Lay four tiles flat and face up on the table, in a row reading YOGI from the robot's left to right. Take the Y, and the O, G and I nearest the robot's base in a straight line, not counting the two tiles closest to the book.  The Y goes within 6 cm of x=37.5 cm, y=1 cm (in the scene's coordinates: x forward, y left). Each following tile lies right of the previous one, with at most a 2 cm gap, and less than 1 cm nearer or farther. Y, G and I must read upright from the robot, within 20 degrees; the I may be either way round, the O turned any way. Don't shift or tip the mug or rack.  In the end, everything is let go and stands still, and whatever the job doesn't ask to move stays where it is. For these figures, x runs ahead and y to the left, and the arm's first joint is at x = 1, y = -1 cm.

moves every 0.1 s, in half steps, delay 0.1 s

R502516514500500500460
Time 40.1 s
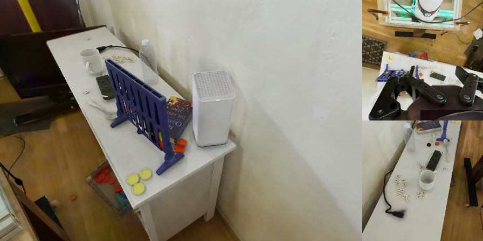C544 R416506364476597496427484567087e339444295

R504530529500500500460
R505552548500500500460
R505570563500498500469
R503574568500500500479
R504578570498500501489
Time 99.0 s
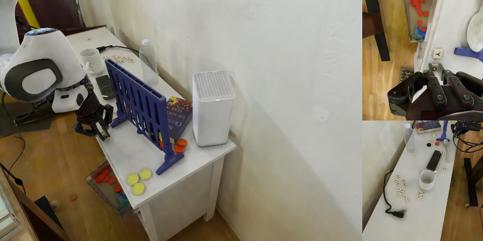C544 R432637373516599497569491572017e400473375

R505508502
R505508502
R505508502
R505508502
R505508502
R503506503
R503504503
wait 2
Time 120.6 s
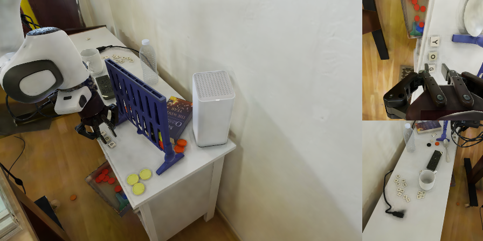C544 R435635370518598497572489569033e401471372

R408448540502536499500
R412456549504540498500
R430464565504540500500
R447472575505540502500
R463478586506540504500
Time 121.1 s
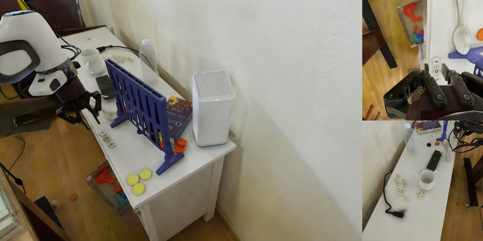C544 R421628381520598495585486551033e383465377

R480484570506530504500
R500488572506532504500
R517490571506534504500
R528492581504538505500
R526492565504530505500
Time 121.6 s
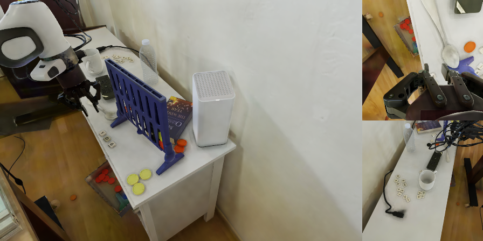C544 R420627395517598495593486534033e376463378

R536494563502534506500
R547498558502538506500
R553500553502538504500
R568498551500542504500
R576498546500548504500
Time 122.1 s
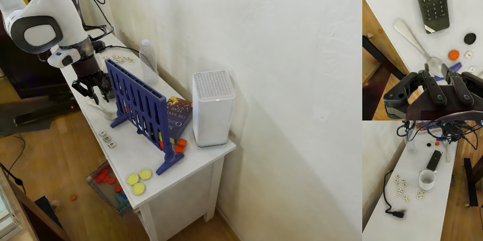C544 R427626407512599495598488514033e376464379

R564500533498540505500
R571498528498542505500
R578498525499546507500
R564498518500538504500
R571496513500538504500
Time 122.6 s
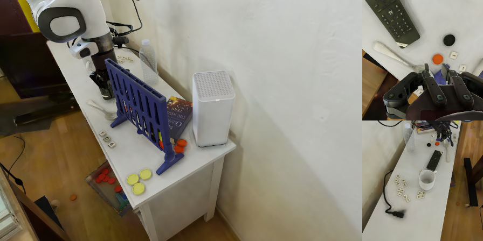C544 R439625413508599493599492490033e378468381

R567498508499538507500
R561498506499536507500
R559498505500532504500
R552498504500528504500
R544498501500526504500
